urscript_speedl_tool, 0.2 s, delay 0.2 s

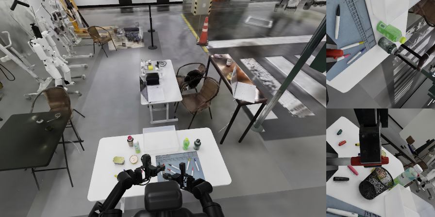R -7 1184 447, -84 36 40, 54 60 59, 11. L -22 1139 494, 79 40 46, 61 -57 -55, 12. Camera 1349, -1 71 70, 100 2 0

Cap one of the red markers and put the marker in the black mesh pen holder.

speedl(in_tool([0.013, 0.000, -0.020, -0.02, 0.03, -0.01]), a=5) # right
rq_move(194) # right
speedl(in_tool([0.076, -0.005, -0.001, 0.03, 0.07, 0.04]), a=5) # left
rq_move(255) # left
